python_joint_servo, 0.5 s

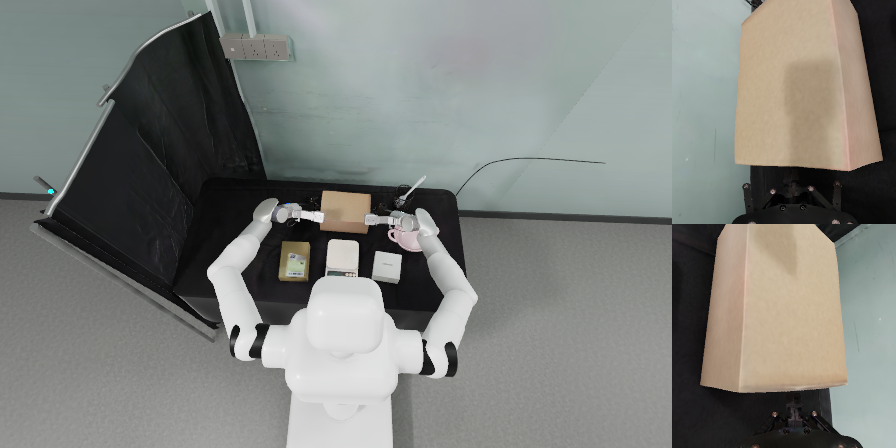R joints 58 29 -65 -52 -6 -9 31, 646 -101 85, 55 56 -62, 74 1 67, 0. L joints -65 29 82 -47 -5 -14 -26, 645 146 86, 55 -56 -62, -74 0 -67, 0. Camera -150 8 1377, 49 3 -87, 9 -100 1
right.servo_j([1.004, 0.507, -1.129, -0.912, -0.105, -0.160, 0.538])
right.gripper.move(0.000)
left.servo_j([-1.136, 0.514, 1.429, -0.829, -0.090, -0.244, -0.459])
left.gripper.move(0.000)

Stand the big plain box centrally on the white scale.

right.servo_j([1.007, 0.493, -1.129, -0.933, -0.107, -0.124, 0.539])
left.servo_j([-1.139, 0.502, 1.427, -0.850, -0.090, -0.209, -0.459])
